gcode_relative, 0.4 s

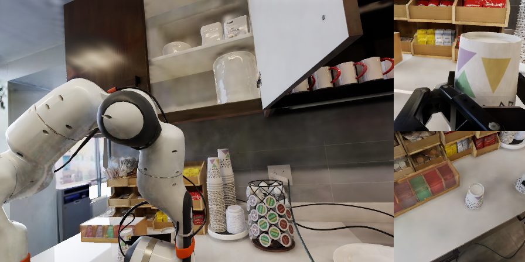R 486 66 92, 79 61 -3, 61 -79 1, 73. Camera 12 -614 469, 71 69 8, 70 -71 -10

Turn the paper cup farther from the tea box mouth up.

G91 G1 X0.4 Y-0.2 Z0.5 A0.1 B0.0 C-0.1 S71.5
